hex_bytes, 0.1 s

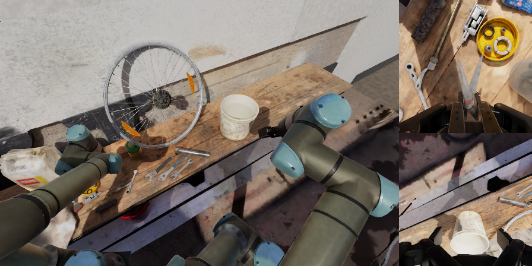R 285 560 452, -1 88 48, -100 2 -5, 87. L -459 899 498, 2 100 6, -91 -1 42, 20. Camera 980, 1 77 63, 100 -1 0

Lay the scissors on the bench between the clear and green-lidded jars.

80080080080080080000F6C086382E7F77D7765FFF
